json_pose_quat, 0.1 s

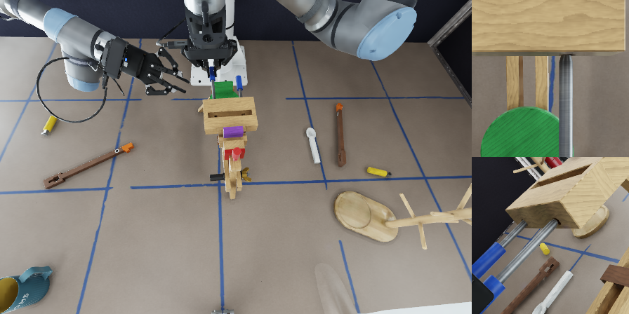R 377 -99 265, 25 89 -38, 61 -45 -66, 27. L 376 -15 313, -10 1 -99, 5 -100 -2, 15. Camera 807 5 703, -41 7 -91, 6 100 5
{"right": {"position": [0.377, -0.099, 0.265], "rotation": [0.482, -0.803, -0.211, -0.281], "gripper": 0.027}, "left": {"position": [0.376, -0.015, 0.313], "rotation": [0.007, -0.998, -0.026, 0.050], "gripper": 0.015}}

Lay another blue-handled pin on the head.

{"right": {"rotation": [0.482, -0.803, -0.211, -0.280]}, "left": {"position": [0.380, -0.016, 0.313], "rotation": [0.006, -0.998, -0.025, 0.050], "gripper": 0.000}}
